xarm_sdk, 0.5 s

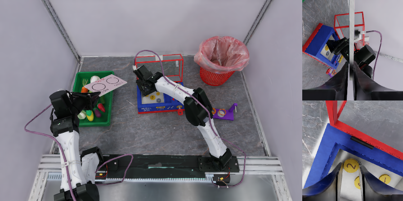R 395 69 66, 44 27 -86, 52 -86 0, 26. L 263 279 268, 88 -22 -42, 40 -11 91, 6. Camera -159 7 949, 49 3 -87, 1 -100 -3
right.set_servo_cartesian([394.7, 69.0, 65.5, -179.9, -30.9, 31.1])
right.set_gripper_position(273)
left.set_servo_cartesian([263.1, 279.2, 268.3, 114.8, -0.5, 76.0])
left.set_gripper_position(61)

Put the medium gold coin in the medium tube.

right.set_servo_cartesian([389.7, 55.6, 149.7, -179.3, -30.2, 30.4])
right.set_gripper_position(206)
left.set_servo_cartesian([262.9, 279.1, 268.5, 114.8, -0.6, 75.9])
left.set_gripper_position(0)
